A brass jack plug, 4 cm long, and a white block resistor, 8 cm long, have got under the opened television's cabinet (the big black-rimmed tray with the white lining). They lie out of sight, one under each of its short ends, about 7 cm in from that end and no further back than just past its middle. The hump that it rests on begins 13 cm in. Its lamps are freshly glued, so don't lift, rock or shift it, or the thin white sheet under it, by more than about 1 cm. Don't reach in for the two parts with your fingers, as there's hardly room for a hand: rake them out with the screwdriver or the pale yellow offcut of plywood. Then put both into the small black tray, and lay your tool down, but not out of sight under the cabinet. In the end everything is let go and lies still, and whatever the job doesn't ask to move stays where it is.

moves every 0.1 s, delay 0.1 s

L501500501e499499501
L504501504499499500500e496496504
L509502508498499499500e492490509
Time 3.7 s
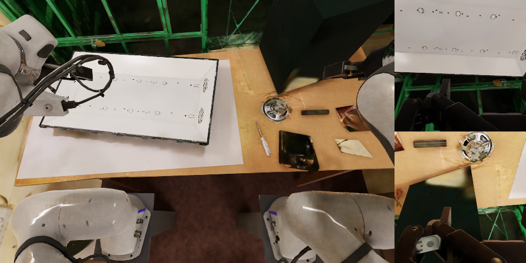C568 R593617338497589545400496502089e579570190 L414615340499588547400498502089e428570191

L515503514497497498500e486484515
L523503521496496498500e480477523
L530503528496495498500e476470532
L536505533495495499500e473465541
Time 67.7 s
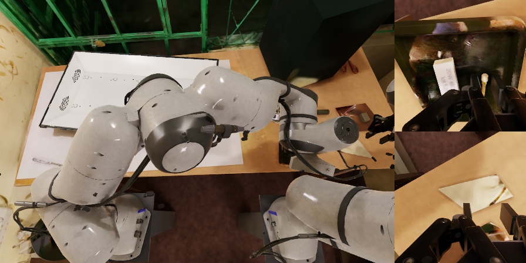C568 R655680317494599489411500546044e591544258 L591706316502599516402498521023e485585294

L502500502
L501500502
L501500502
L501500502
L501500502
L501500502
hold
L500489500
L500478499
L496460499500501500508
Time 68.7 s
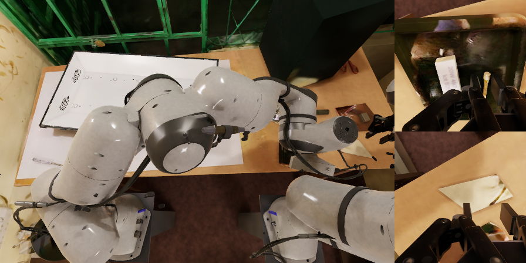C568 R655680317494599489411500546044e591544258 L592706316503599517402499521023e485586294

L492445498500500500508
L486435496499500501516
L478433494498501502509
L474442493497501503513
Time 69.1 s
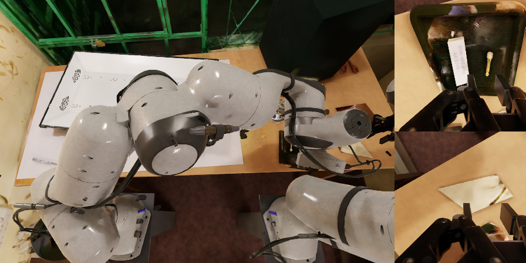C568 R655680317494599489411500546044e591544258 L595692318506598519402503520036e482580292

L473454492497502504505
L475472491497502504500
L479487490497502504500
L482496490496502504500
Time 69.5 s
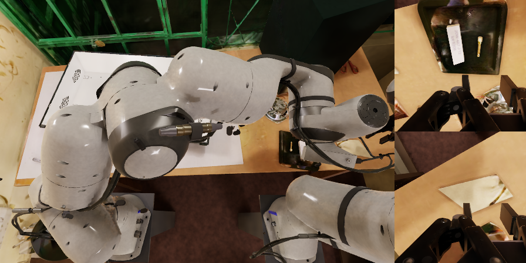C568 R655680317494599489411500546044e591544258 L593679319507598520402503520045e477573290

L484499490496502504500
L485498491496502504500
L486497491496502504500
L486496492496502503500
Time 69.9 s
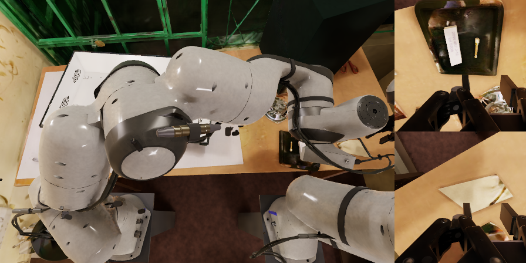C568 R655680317494599489411500546044e591544258 L592679318506598520402502520045e477572290

L487496492496502503500
L487496492496502503500
L487496491496502503500
L487496491496502503500
L487496491496502503500
L487496491496502503500
L487496491496502503500
L489496494497501503500
L491496496
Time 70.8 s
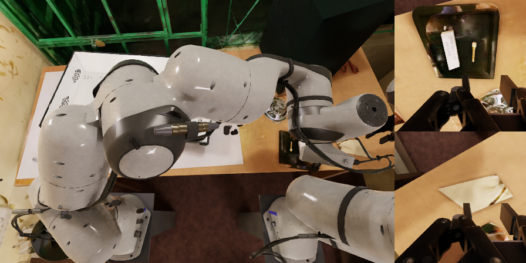C568 R655680317494599489411500546044e591544258 L590679317505598517402501521045e476571290

L495497498
L497498498
L498499499
hold
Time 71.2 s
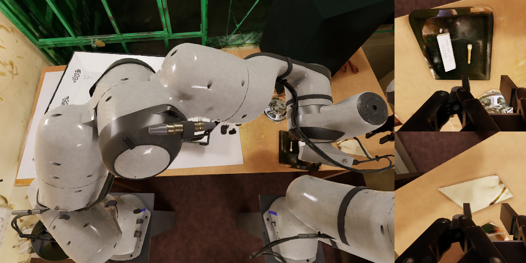C568 R655680317494599489411500546044e591544258 L588678316503599517402500521045e475570290

hold
hold
hold
hold
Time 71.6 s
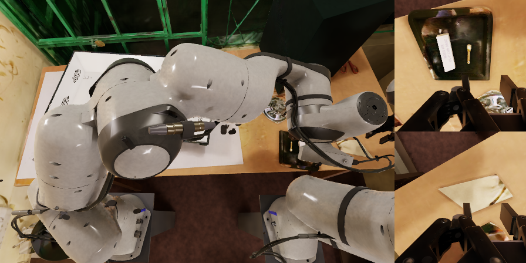C568 R655680317494599489411500546044e591544258 L588678316503599516402500521045e475570290

hold
hold
hold
hold
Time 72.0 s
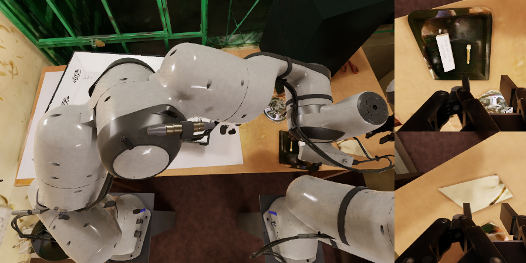C568 R655680317494599489411500546044e591544258 L588678316503599516402499521045e475570290

hold
hold
hold
hold
